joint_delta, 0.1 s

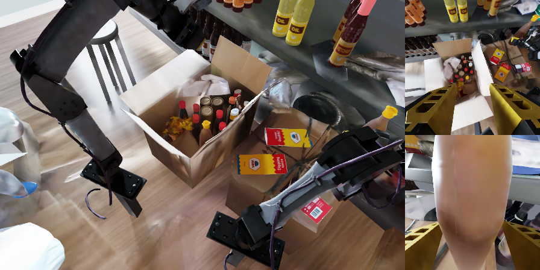R joints -41 129 50 74 -35 -7, 440 -486 420, 99 -10 -7, -10 -99 7, 92. L joints -23 86 114 -75 7 7, 315 73 720, 57 -37 -73, -55 -84 0, 51. Camera -202 -189 1094, 53 24 -82, 42 -91 0

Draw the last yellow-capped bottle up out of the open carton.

R497499480450504500501 L470466373593426419494
